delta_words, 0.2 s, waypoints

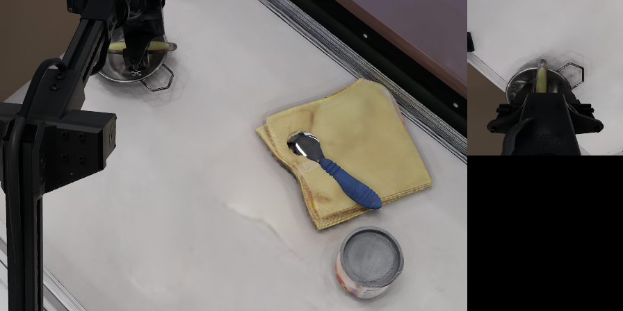R -116 751 466, -1 100 2, 8 2 -100, 36. Camera 790, 0 92 40, 100 0 0

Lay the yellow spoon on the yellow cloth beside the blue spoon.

R right 6 up 7 tipaway 0 close 36
